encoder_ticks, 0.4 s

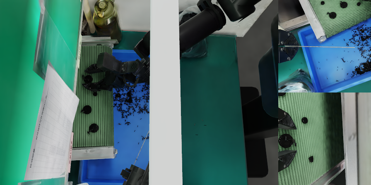R joints -12 -12 36 -88 -37 21 -43, 540 -91 192, 81 -8 -57, -11 -99 -2, 46. L joints -124 67 -144 -141 9 43 -40, 368 239 336, 25 -8 -97, -88 39 -26, 1. Camera 345 203 1122, 0 -25 -97, -100 -2 0
1909,1915,2460,1051,1625,2286,1554,46,639,2812,406,442,2153,2543,1595,1

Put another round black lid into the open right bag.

1910,1914,2462,1049,1628,2286,1553,22,639,2812,406,442,2153,2543,1595,0
